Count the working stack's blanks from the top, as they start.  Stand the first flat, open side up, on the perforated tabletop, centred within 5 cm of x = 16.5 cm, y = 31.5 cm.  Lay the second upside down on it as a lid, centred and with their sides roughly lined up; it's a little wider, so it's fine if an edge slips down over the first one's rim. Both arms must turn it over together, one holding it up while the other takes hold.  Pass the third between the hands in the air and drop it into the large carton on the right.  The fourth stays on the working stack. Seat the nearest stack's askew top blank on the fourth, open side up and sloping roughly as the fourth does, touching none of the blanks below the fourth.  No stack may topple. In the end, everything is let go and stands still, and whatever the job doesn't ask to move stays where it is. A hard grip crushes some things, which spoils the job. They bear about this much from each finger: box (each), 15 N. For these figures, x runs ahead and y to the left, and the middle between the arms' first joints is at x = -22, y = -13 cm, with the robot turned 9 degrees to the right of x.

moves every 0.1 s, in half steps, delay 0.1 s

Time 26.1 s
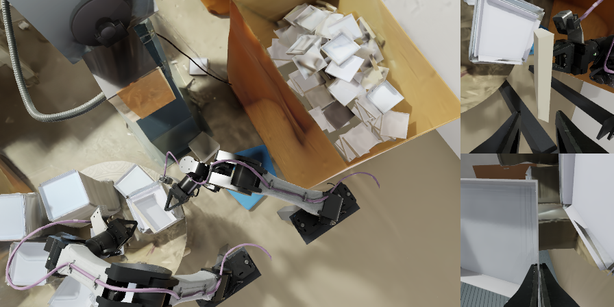C579 R446781254433519428516598512001 L427747243535587535564450558030

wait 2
L512518512495500505500
L524532519493502509500
L521534521493500509500
L503534519492498513500
L492534515494494515500
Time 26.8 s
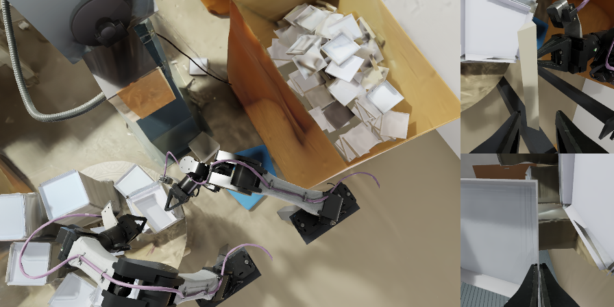C579 R446781254433519428516598512001 L433751246536587533567452557030

L492534513492494513500
L488524511494494511500
L485522508497494510500
L485522504497494508500
L489522505497494506500
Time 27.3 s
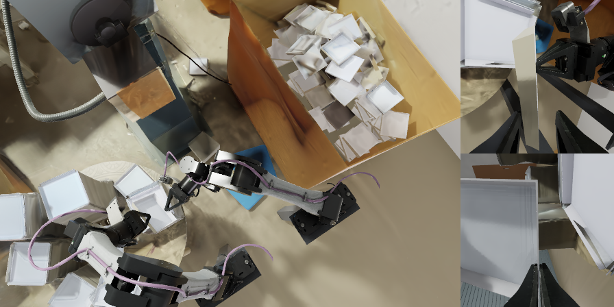C579 R446781254433519428516598512001 L435755249532589531568455558030

L491522505497496506500
L493524505497496506500
L493526505495496503500
L491520505495496503500
L490516503497496504500
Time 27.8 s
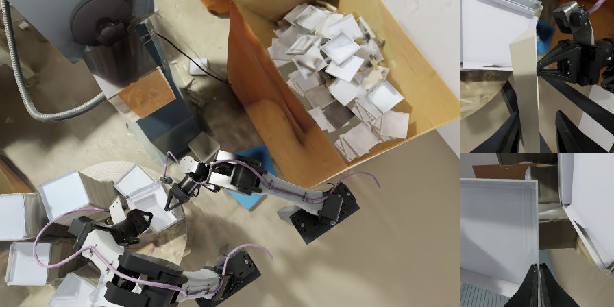C579 R446781254433519428516598512001 L436758250531590531569456558030

L490514501496496501500
L492514499496496501500
L490512499496496501500
L490512499496496501500
L492512499
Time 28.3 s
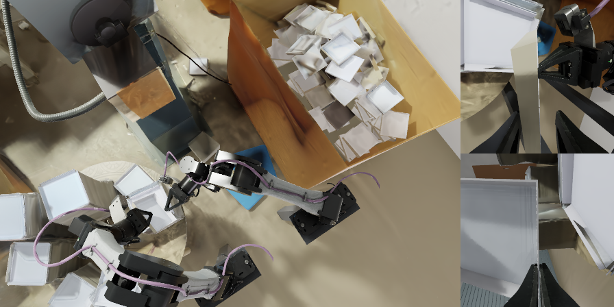C579 R446781254433519428516598512001 L435758250530590531569457558030

L494512499498496500483
L496510499498498500483
L498508498498498498490
hold
hold
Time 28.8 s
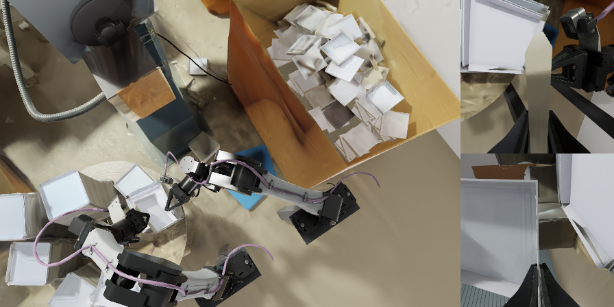C579 R446782254433520428517598511002 L434759250529591530568458560014

R498498502
R496496501
R496496501
R498496502
R498496502
R498496500
R498496500
R498496500
R498496500
R498496500
R498496502
R498496502
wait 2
R498498500500500502517
R498498500500500500517
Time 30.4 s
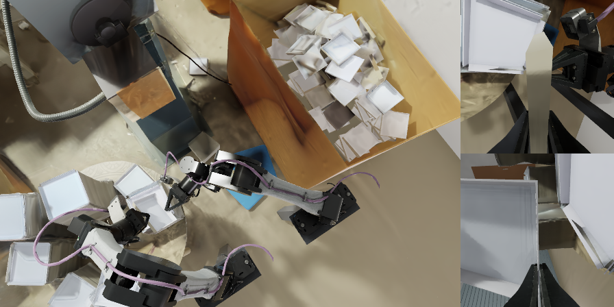C579 R446781254433520429517598512005 L434760250529591530568458560014

R500502498498500498509
R508512497497500494500
R508510497497500494500
R508512497497500494500
R521508511497500494500
R535504525497500494500
R548488545499500494500
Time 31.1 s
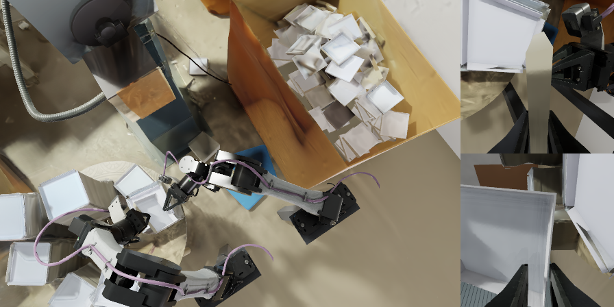C579 R446781255433519428515598512018 L435760250530591530568458560014

R552466560
R548440561 L486494496496506512500
R543428552503498506500 L473492492493510521500
R545432543501496504500 L461488487488512529500
R549440537 L450484485487516537500
